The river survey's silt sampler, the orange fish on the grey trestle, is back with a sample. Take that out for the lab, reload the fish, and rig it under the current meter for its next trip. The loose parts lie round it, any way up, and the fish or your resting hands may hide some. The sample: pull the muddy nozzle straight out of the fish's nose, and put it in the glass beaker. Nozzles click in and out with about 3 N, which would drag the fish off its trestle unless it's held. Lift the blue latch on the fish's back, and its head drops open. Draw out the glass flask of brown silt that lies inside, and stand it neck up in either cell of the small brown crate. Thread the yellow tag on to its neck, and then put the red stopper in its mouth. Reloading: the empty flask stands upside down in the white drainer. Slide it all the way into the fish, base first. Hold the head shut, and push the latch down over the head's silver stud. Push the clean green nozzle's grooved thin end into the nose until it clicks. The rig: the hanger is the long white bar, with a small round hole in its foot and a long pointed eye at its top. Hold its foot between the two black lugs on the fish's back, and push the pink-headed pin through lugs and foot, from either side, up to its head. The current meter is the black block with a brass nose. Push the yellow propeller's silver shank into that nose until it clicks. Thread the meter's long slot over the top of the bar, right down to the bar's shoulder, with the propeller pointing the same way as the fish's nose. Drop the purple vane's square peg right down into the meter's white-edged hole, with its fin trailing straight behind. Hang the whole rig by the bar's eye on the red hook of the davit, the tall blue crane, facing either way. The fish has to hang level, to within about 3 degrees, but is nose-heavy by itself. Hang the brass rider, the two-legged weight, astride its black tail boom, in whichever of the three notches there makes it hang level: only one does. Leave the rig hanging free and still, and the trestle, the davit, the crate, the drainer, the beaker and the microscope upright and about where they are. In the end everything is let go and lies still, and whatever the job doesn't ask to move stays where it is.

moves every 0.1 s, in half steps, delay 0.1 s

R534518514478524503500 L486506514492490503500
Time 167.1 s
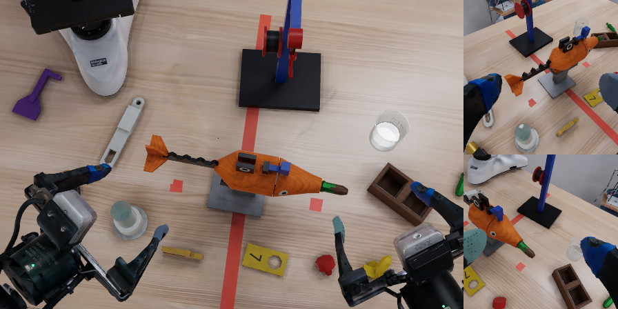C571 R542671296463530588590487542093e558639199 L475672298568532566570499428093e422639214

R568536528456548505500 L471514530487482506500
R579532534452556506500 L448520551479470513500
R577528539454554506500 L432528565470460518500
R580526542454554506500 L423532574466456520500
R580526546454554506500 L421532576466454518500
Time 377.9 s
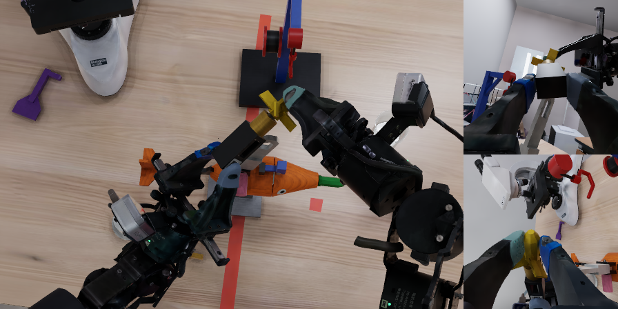C571 R517650320442531575543590496016e539659233 L501657306552431551551477417027e443660248

R496502499498498500509
hold
hold
hold
R507498491
R514494482
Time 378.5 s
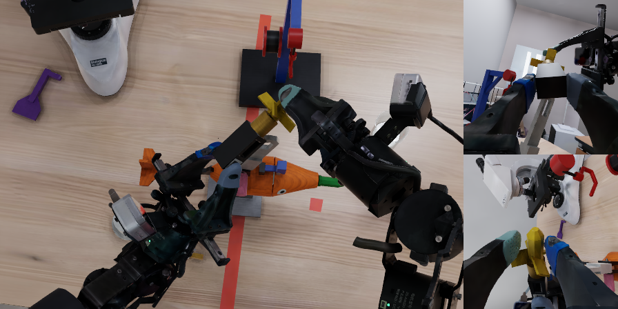C571 R516650319441531574542591496026e540659231 L501657306552432551551477417027e443660248

R527488472
R534488464
R539492461501502496500
R539496459505500491500
R558526461521498471500e495490446 Le507502489
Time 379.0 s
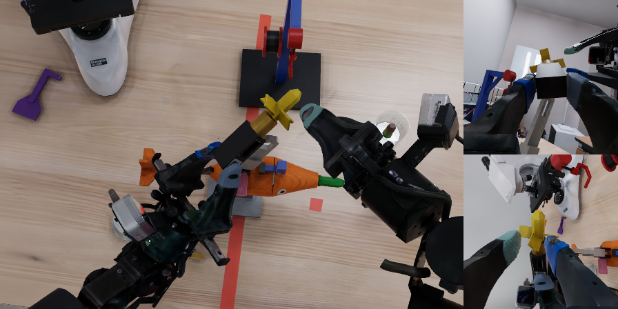C571 R522647312441530575543590498026e541658226 L501657306552432551551477417027e443660248

R576556462534496451500e492486435 Le506502487
R580572462530498452500 L499496504484504502490
R574570463527496456500 L502492504470512504490
R557554469520498467500 L502480504454522506490
R543540476513500476500 L509472507442530507490
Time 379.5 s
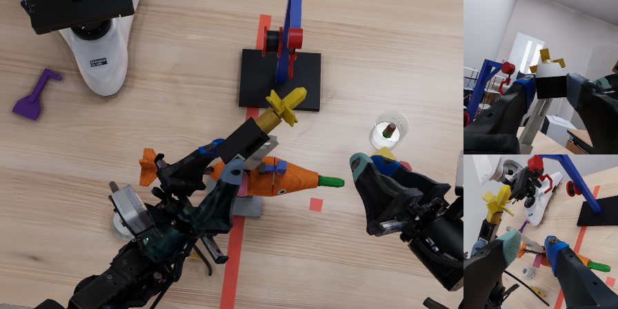C571 R539658303448527581574562527026e541655213 L502657308559446561545459421027e438658244

R523520489507500489500 L510460503438534506490
R512508497 L513456504436536506490
R506500499e515492490 L513456504438536508490
R504500500e517490488 L513460506439536510490
R502504498 L515470510438536508490
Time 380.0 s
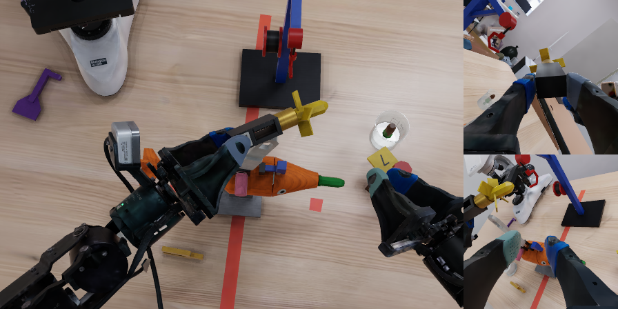C571 R542660302449527582577557529026e542654211 L506653310578489561529419448027e427653241

L514482514438536508490
L509494521440528503490
L503508528438524504490
Re517490490 L500508528454516504490
Re519490488 L499506520470512504490
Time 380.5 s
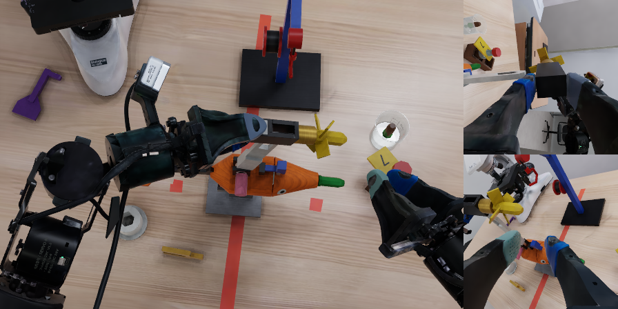C571 R542660302450527582577557528026e544653210 L510654312593524528526404495027e442660248

R498504498 L497504510486506502490
L497500508e517504504
L497500504e516504496
L495500507
L493502507
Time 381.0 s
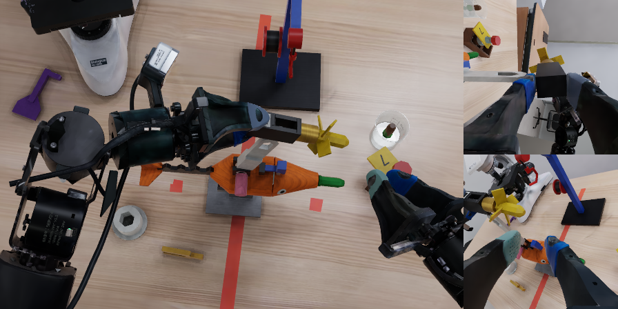C571 R542661302449527582577557529026e545652209 L511654313594526523527404500027e445660253

L495502505
L496502502
hold
hold
hold
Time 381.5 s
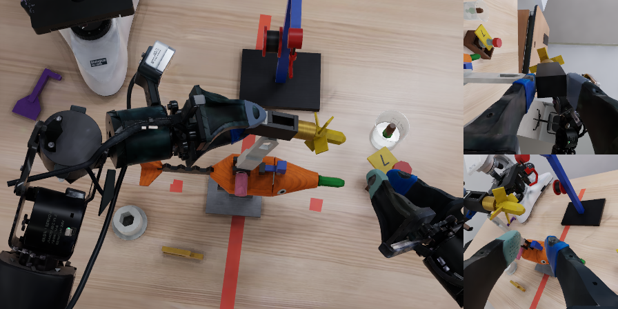C571 R542661302449527582577557529026e546652209 L510654314593526524527404500027e445660252

hold
L500504498504500500490
L499508494508502497490
L499510492510504497490
L497510494510504497490e530508482
L498506496e531506488
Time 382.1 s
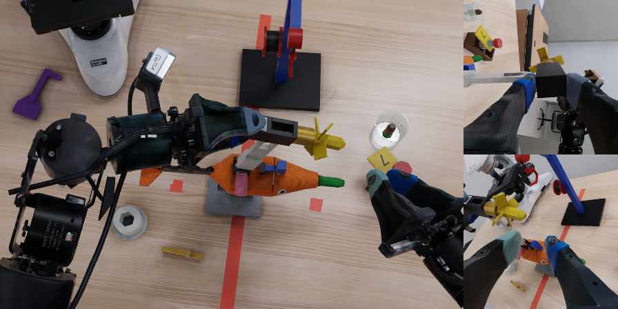C571 R542661302449527582577557529026e546652209 L510656312594523523526404492027e446660251

hold
hold
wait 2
L498504500
L496510500
L498510500
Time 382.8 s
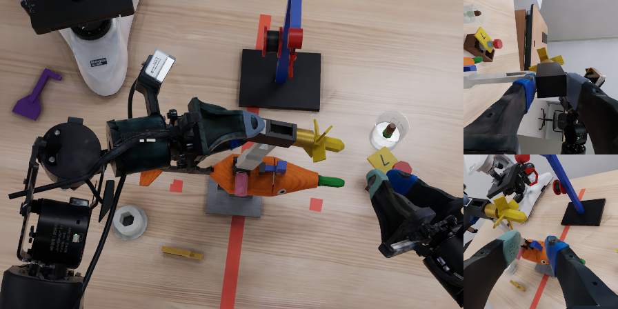C571 R542661302449527582577557529026e546652209 L510657312595522523524403492027e450661249

L498512500500500502490e513502494
L496514500e515502494
L498508500
L500506500
hold
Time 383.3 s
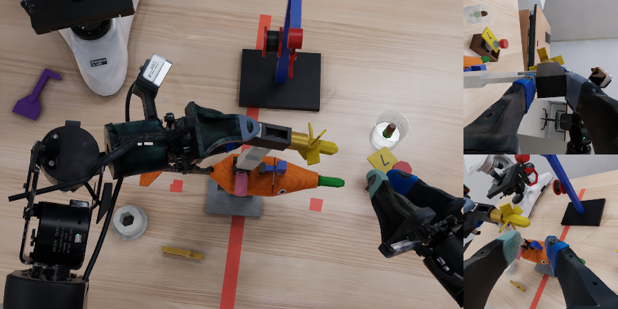C571 R542661302449527582577557529026e546652209 L509660312594523524526404491027e451661248

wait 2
L498510500
L496518500
L490532501
L488538501500500498490
L490528501
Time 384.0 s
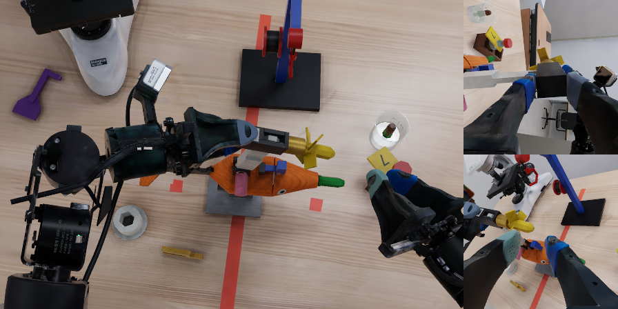C571 R542661302449527582577557529026e546652209 L508665312595522523525404490027e451661247

L490524501
L492522503
L490524503
L492520503
L494512503
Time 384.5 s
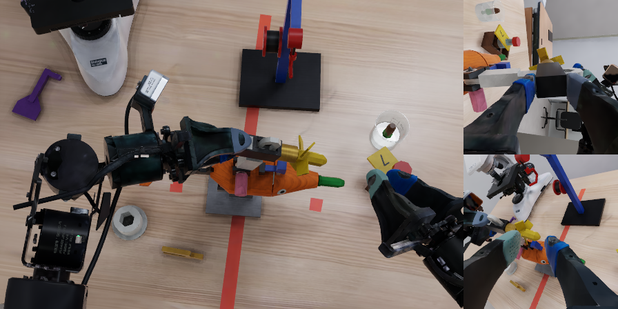C571 R542661302449527582577557529026e546652209 L507670312595522522525404491027e450661246

L496510500
L498512500500498504490
L498516500501498506490
L498512500
L498508500
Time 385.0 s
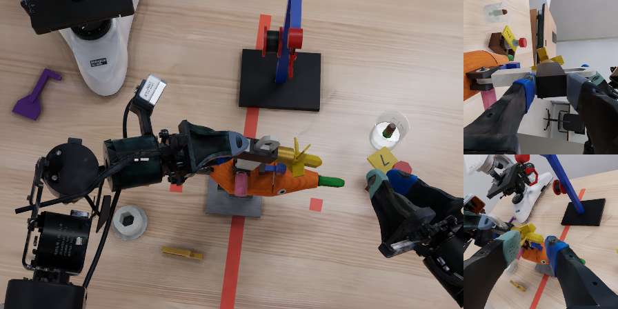C571 R542661302449527582577557529026e546652209 L506673313594524524527404491027e450661246

L498510500500500504490
L498508500
hold
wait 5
L500500500500500500514
L500500500500500500514
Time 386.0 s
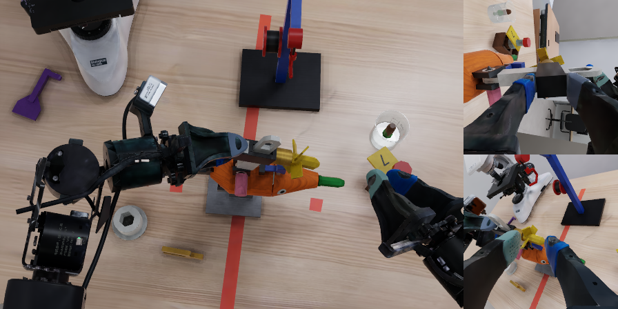C571 R542661302449527582577557529026e546652209 L506674313594525524528405490028e450661246

L500500500500500500512
hold
hold
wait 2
L475492495
L450484488
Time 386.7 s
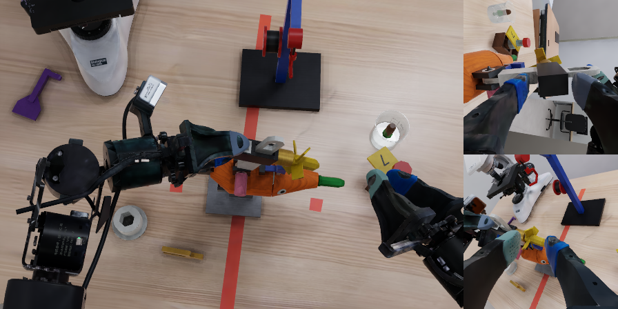C571 R542661302449527582577557529026e546652209 L505674312594525524528404490040e449661246

L438484488
L442486487
L446504503500496514490
L446522517501490528490e488498503
L425540532504486548475e479494509
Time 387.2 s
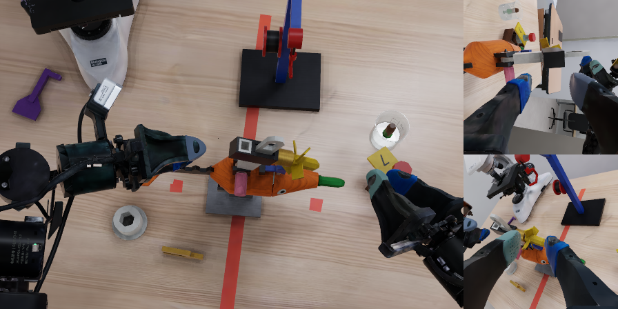C571 R542661302449527582577557529026e546652209 L492672311592531525534407491034e442660244

L406546540503482558480
L391556548506476562478
L392562552507474560487
L396568551509474553500
L398570551512474547500e479490509
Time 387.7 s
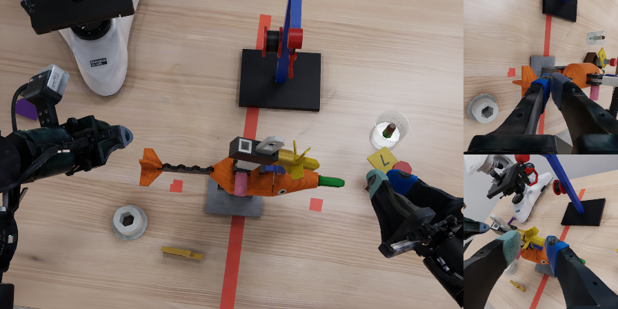C571 R542661302449527582577557529026e546652209 L463689324553572545580440499000e435657246

L398574551512472545500e485492510
L395574549510472545500
L401574549509472543500
L402576551510470545500
L409572546509472541500
